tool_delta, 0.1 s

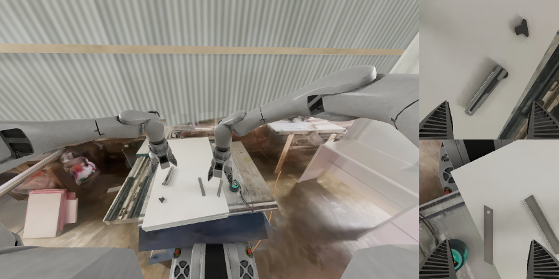R 57 569 432, 0 100 1, -96 0 27, 119. L -257 518 483, -13 97 22, -87 0 -50, 119. Base. Camera 674, 0 55 84, 100 0 0

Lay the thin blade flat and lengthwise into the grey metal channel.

R502495506500501500499 L500500500500500500499 B500500500
